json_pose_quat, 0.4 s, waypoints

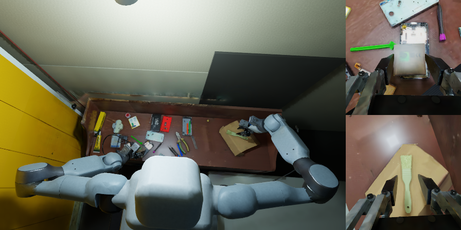R 407 -419 125, 10 33 -94, 96 -30 0, 38. L 264 226 46, 42 -32 -85, -61 -79 0, 52. Camera 35 -7 1331, 36 2 -93, 6 -100 0
{"right": {"position": [0.407, -0.419, 0.125], "rotation": [0.106, -0.792, -0.584, -0.142], "gripper": 0.038}, "left": {"position": [0.264, 0.226, 0.046], "rotation": [0.087, 0.910, -0.311, 0.259], "gripper": 0.052}}

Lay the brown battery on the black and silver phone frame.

{"right": {"position": [0.408, -0.419, 0.125]}, "left": {"position": [0.252, 0.224, 0.020], "rotation": [0.087, 0.913, -0.303, 0.257], "gripper": 0.041}}
